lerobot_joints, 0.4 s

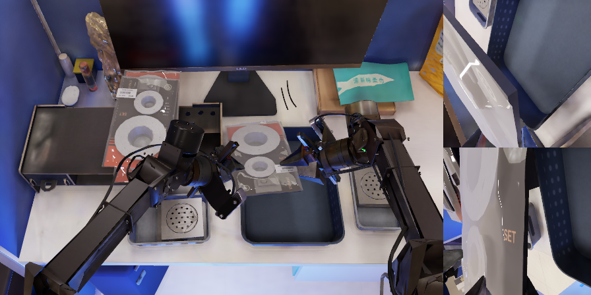R joints -3 107 95 -62 -52 26, 405 -182 197, 17 78 -60, -29 -54 -79, 28. L joints -32 116 105 -33 24 115, 411 -71 198, 26 -73 -63, -22 59 -77, 28. Camera -7 3 1005, 51 -5 -86, -11 -99 0
{"right_j1.pos": -3.1, "right_j2.pos": 107.2, "right_j3.pos": 94.6, "right_j4.pos": -61.8, "right_j5.pos": -51.7, "right_j6.pos": 26.3, "right_grip.pos": 32, "left_j1.pos": -32.5, "left_j2.pos": 116.0, "left_j3.pos": 104.8, "left_j4.pos": -32.7, "left_j5.pos": 24.2, "left_j6.pos": 115.1, "left_grip.pos": 32}

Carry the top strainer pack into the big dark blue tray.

{"right_j1.pos": -7.3, "right_j2.pos": 112.3, "right_j3.pos": 94.9, "right_j4.pos": -64.7, "right_j5.pos": -51.7, "right_j6.pos": 16.1, "right_grip.pos": 25, "left_j1.pos": -36.1, "left_j2.pos": 121.8, "left_j3.pos": 105.2, "left_j4.pos": -24.8, "left_j5.pos": 18.1, "left_j6.pos": 110.4, "left_grip.pos": 24}
